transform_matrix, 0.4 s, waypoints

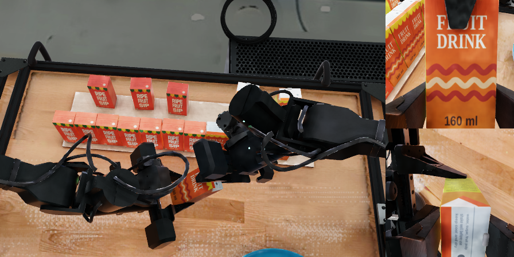R 54 -46 173, -24 67 -70, 23 -66 -72, 29. L 39 -6 132, 28 -81 -51, -94 -33 1, 47. Camera -160 -30 848, 42 2 -91, 8 -100 1
right matrix: 0.944 0.226 -0.239 0.054 0.329 -0.661 0.674 -0.046 -0.005 -0.716 -0.699 0.173; gripper: 0.029
left matrix: 0.171 -0.945 0.279 0.039 -0.480 -0.327 -0.814 -0.006 0.860 0.005 -0.510 0.132; gripper: 0.047

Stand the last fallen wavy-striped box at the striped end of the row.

right matrix: 0.944 0.228 -0.237 0.054 0.329 -0.664 0.672 -0.047 -0.005 -0.712 -0.702 0.171; gripper: 0.014
left matrix: 0.171 -0.945 0.279 0.039 -0.481 -0.328 -0.813 -0.006 0.860 0.005 -0.511 0.133; gripper: 0.072
